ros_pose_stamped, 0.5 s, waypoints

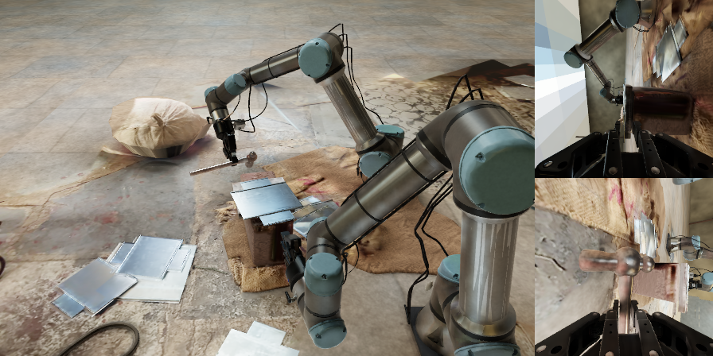R 589 -334 106, -30 73 -61, -25 56 79, 22. L 408 211 177, 26 -96 -1, -1 1 -100, 25. Camera 449 1071 908, 1 -85 -53, -100 -1 0
right_pose: {position: {x: 0.5887, y: -0.3338, z: 0.1058}, orientation: {x: 0.180, y: -0.880, z: -0.431, w: 0.083}}
right_gripper: {position: 0.0223}
left_pose: {position: {x: 0.4076, y: 0.2114, z: 0.1772}, orientation: {x: -0.097, y: 0.705, z: -0.697, w: 0.091}}
left_gripper: {position: 0.0250}

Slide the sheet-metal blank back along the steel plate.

right_pose: {position: {x: 0.6042, y: -0.3583, z: 0.0470}, orientation: {x: 0.186, y: -0.931, z: -0.308, w: 0.062}}
right_gripper: {position: 0.0004}
left_pose: {position: {x: 0.4077, y: 0.2114, z: 0.1775}, orientation: {x: -0.096, y: 0.705, z: -0.697, w: 0.091}}
left_gripper: {position: 0.0246}
